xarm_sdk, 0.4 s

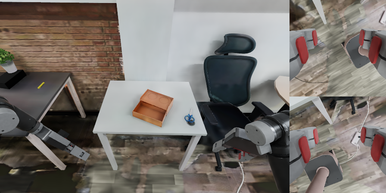R 408 -442 141, 24 -10 -97, -41 -91 0, 106. L 407 337 152, 13 -22 -97, -51 -85 12, 106. Base. Camera 79 -2 845, 73 0 -68, 0 -100 1
right.set_servo_cartesian([407.9, -441.6, 140.8, -179.7, -14.8, -24.3])
right.set_gripper_position(850)
left.set_servo_cartesian([407.3, 336.6, 151.5, 172.7, -13.0, -29.6])
left.set_gripper_position(850)
base.move(0.0, 0.0, 0.0)

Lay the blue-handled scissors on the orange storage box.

right.set_servo_cartesian([408.0, -441.6, 140.8, -179.7, -14.8, -24.4])
left.set_servo_cartesian([407.1, 336.6, 151.3, 172.7, -13.0, -29.6])
base.move(20.2, 3.6, 0.0)
